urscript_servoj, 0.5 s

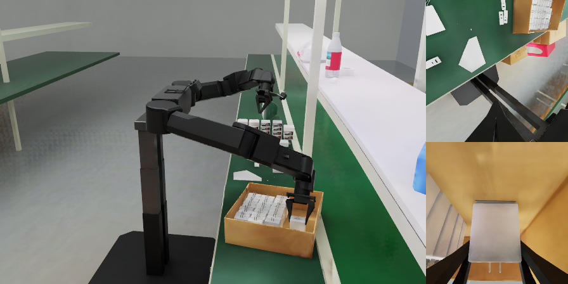R joints -87 29 118 -46 -69 57 78, 649 -373 59, -11 -55 -83, 98 -19 0, 53. L joints 85 -55 -64 109 126 45 -86, 485 184 303, -17 -58 -80, -20 -77 61, 0. Torso joints 117. Base. Camera 531 -1638 807, -14 93 -34, 99 15 0
servoj([-1.5110, 0.5083, 2.0665, -0.8094, -1.2055, 0.9862, 1.3660]) # right
rq_move(119) # right
servoj([1.4865, -0.9596, -1.1123, 1.9047, 2.2025, 0.7783, -1.5012]) # left
rq_move(255) # left
set_torso([0.117])
set_base([0.000, 0.000, 0.0000])

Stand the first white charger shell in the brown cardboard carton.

servoj([-1.5110, 0.4962, 2.0692, -0.8058, -1.2177, 0.9885, 1.3730]) # right
rq_move(223) # right
